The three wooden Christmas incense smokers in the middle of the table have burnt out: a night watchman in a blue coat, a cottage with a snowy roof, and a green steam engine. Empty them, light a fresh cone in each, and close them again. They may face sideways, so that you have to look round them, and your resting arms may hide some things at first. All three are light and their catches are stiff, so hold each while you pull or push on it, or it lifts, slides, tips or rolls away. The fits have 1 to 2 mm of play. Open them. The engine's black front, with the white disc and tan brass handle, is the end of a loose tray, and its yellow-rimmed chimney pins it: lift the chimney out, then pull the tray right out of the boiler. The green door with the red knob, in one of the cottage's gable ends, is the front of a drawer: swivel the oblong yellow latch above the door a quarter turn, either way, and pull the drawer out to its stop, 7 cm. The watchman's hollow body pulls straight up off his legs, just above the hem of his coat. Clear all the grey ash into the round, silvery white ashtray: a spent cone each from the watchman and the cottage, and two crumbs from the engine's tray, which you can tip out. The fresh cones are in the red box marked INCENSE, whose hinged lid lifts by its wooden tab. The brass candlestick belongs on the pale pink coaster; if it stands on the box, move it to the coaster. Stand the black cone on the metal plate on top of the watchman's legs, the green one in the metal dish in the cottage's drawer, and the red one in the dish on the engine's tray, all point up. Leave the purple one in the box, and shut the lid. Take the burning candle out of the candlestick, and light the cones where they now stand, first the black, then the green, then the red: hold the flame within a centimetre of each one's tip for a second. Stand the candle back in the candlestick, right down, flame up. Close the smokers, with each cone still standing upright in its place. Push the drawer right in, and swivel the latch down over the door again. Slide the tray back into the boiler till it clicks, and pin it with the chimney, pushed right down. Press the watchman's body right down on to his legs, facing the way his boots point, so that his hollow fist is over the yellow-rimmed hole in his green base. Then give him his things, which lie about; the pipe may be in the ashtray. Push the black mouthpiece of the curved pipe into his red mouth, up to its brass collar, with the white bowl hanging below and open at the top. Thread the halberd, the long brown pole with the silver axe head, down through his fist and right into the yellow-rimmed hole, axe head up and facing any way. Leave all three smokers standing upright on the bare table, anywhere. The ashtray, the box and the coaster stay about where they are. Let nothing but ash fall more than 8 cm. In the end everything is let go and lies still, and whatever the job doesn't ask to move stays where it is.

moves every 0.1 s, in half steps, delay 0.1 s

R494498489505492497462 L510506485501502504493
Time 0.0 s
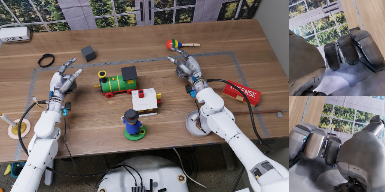C560 R527681406406485532478453414095e589659273 L433679391585491552457545579094e413660248

R485494476509482491462 L520512471503506508493
R476490458518470485488 L541524441506510517500
R466486442525460481500 L554532421507514523500
R463488436526454477500 L564542406508516527500
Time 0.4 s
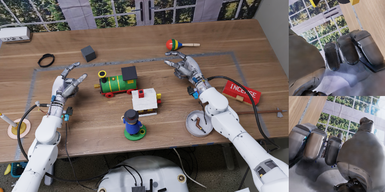C560 R523679399402490514490464407055e591658274 L438681384588497547457537582087e412660244

R461486434528450476500 L565544402508518527500
R461482436530450476500 L567542401508518527500
R459482437530450476500 L565540400508518527500
R459482435530450476500 L567540401508518527500
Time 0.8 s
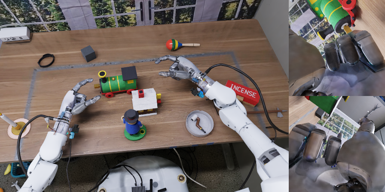C560 R514676384403508477521483404055e593654282 L451689365592513536461522589087e409659234

R459480437530452476500 L567540401508516527500
R459480437530452476500 L567538401508516527500
R457478435530450476500 L565538400508518527500
R457478435530448476500 L555532413507516523500
